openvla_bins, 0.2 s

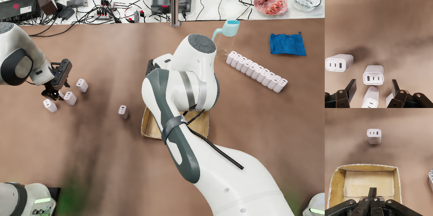R -9 -14 739, -28 39 88, 17 -88 44, 0. L -436 -69 850, 6 46 89, -18 88 -44, 66. Camera 782, -5 -46 -89

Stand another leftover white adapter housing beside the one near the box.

128 128 128 128 128 128 0 129 135 140 128 128 128 191
